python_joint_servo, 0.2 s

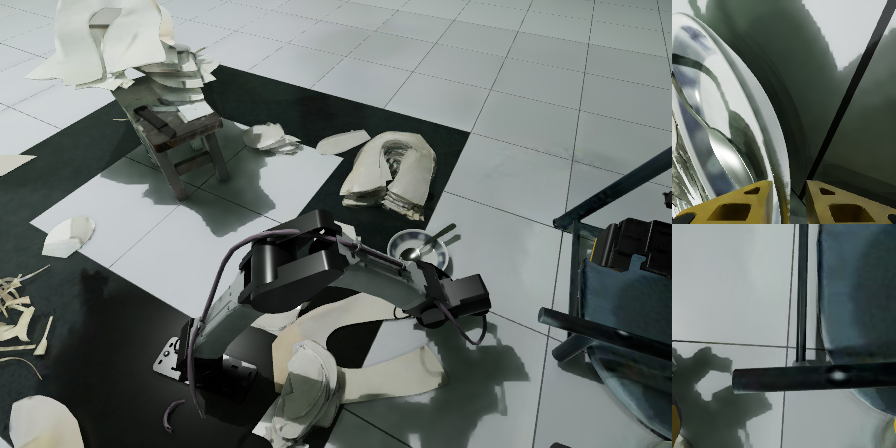R joints -4 73 95 -84 1 2, 259 -330 298, 46 -5 -89, -10 -99 0, 93. L joints -63 128 87 -30 -46 26, 321 -52 26, 75 13 -65, -65 -10 -76, 13. Camera -116 -7 701, 61 21 -77, 32 -95 -1
right.servo_j([-0.074, 1.279, 1.654, -1.472, 0.020, 0.028])
right.gripper.move(0.093)
left.servo_j([-1.101, 2.239, 1.516, -0.526, -0.800, 0.452])
left.gripper.move(0.013)

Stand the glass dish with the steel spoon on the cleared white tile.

left.servo_j([-1.103, 2.239, 1.524, -0.540, -0.804, 0.453])
left.gripper.move(0.011)
